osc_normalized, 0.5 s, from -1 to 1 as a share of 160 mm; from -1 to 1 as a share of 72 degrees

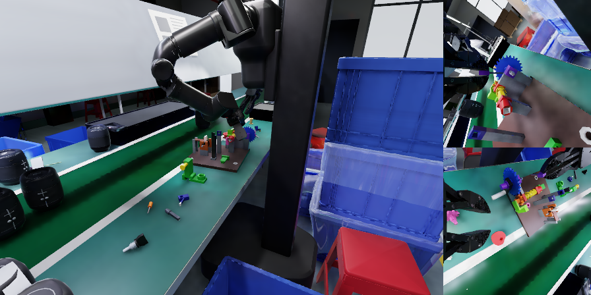R 145 -310 191, 23 52 -82, 91 -42 -1, 36. L 76 -60 182, 12 -85 -51, 81 38 -44, 10. Camera -341 1039 533, 40 -83 -38, -90 -43 0

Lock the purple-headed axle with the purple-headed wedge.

[0.000, 0.000, 0.000, 0.000, 0.000, 0.000, 0.30, -0.118, -0.188, -0.035, 0.026, -0.306, -0.192, 1.00]
